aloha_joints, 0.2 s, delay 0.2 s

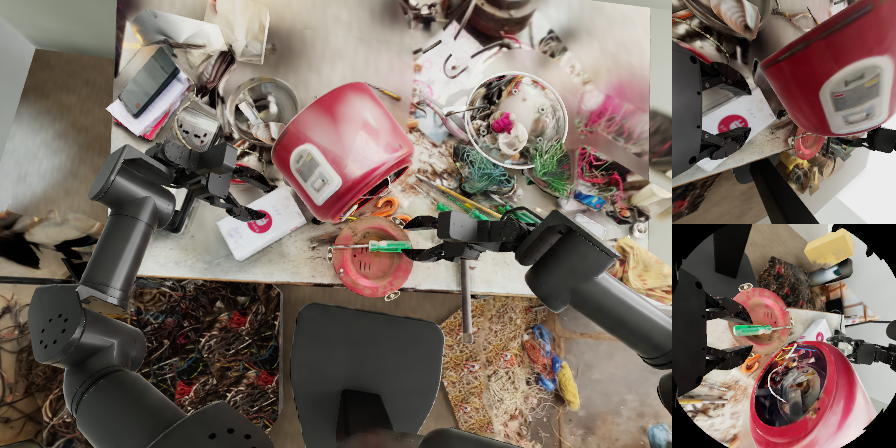R joints -42 -44 64 -117 -22 45 42, 360 6 121, -2 64 -77, 100 2 0, 42. L joints -31 58 -40 -66 17 -6 -80, 407 346 93, -7 -66 -75, -99 -6 15, 62. Camera 228 148 975, 17 2 -99, 14 -99 0
[-0.540, 1.021, -0.707, -1.160, 0.305, -0.104, -1.399, 0.59, -0.738, -0.760, 1.111, -2.034, -0.377, 0.779, 0.732, 0.40]

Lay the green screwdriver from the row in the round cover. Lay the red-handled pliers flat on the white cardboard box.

[-0.654, 0.962, -0.749, -1.032, 0.148, -0.260, -1.435, 0.61, -0.669, -0.816, 1.029, -2.032, -0.433, 0.850, 0.632, 0.41]
